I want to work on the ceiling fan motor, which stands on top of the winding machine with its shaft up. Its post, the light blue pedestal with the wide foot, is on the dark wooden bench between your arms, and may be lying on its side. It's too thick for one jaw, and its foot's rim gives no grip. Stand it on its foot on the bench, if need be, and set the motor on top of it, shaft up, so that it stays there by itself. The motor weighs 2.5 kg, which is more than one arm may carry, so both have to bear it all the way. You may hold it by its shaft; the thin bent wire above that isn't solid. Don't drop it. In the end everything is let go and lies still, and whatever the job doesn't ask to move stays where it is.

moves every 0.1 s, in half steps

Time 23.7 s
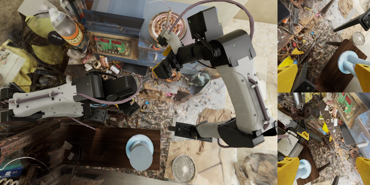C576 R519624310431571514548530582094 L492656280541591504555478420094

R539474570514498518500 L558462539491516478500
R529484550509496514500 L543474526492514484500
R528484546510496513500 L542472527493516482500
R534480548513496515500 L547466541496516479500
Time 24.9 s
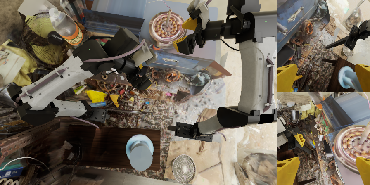C576 R537614332422554530545518587094 L508638303566575498534467412094

R543490536510500510500 L532456570508514476500
R532496527507500508500 L525472549505512481500
R530498523507500508500 L524472551506514479500
R531494526507498508500 L521468559509514479500
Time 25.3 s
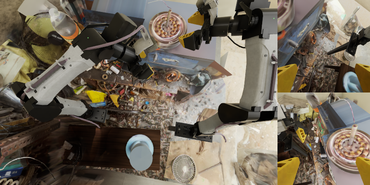C576 R542612336420550534546513588094 L510632312573569499528469409094

R540492530508500509500 L523458575511514476500
R529500525504500508500 L519472555509512482500
R527502521504500508500 L514472554509512482500
R530498520505500506500 L511466561510512480500
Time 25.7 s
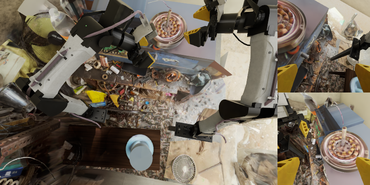C576 R546611339420546537546509588094 L511626322579562501522473406094

R536498525507500508500 L510460579514512478500
R528502519504500505500 L509476557511512483500
R525504517502500507500 L507476556511512483500
R525502517504500505500 L503470562513512483500
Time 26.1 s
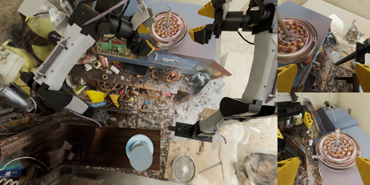C576 R550610342419544539546506588094 L512621331583556503518478404094

R533500520504502505500 L499462580516510479500
R527502518 L501478558511510486500
R523504515501500506500 L497482556511510486500
R521506511501500506500 L496480555511512486500
